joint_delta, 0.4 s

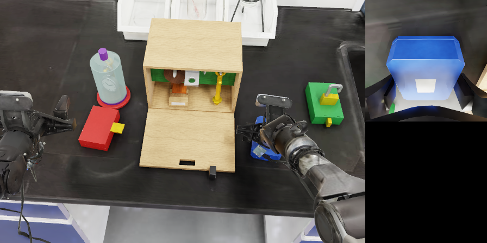R joints 16 129 -90 -23 31 42, 525 -205 26, 52 -8 -85, 16 99 0, 73. L joints 0 90 -46 -1 -22 1, 460 307 218, 96 0 -29, 0 100 1, 74. Camera 17 -17 816, 56 4 -82, 7 -100 0

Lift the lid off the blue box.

R471433534549521423489 L500500500500500500499
